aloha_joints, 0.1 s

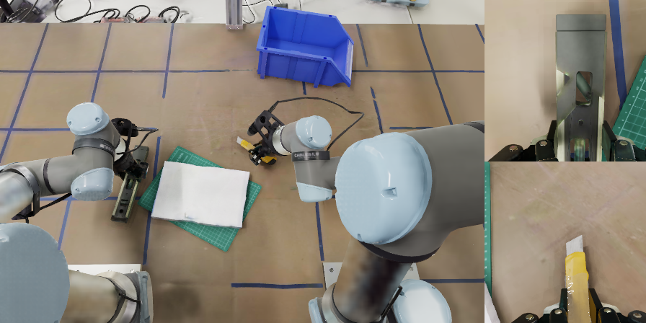R joints 100 -69 135 -179 -70 -38, 461 -69 27, 31 39 -86, 79 -62 1, 22. L joints -81 -89 -140 -41 90 17, 366 293 40, 0 0 -100, -14 -99 0, 43. Camera -8 -13 916, 43 -2 -90, -1 -100 1
[-1.420, -1.546, -2.440, -0.721, 1.570, 0.293, 0.49, 1.738, -1.212, 2.354, -3.131, -1.226, -0.663, 0.25]

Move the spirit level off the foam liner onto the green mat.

[-1.407, -1.607, -2.468, -0.632, 1.569, 0.306, 0.10, 1.738, -1.184, 2.358, -3.162, -1.226, -0.663, 0.05]
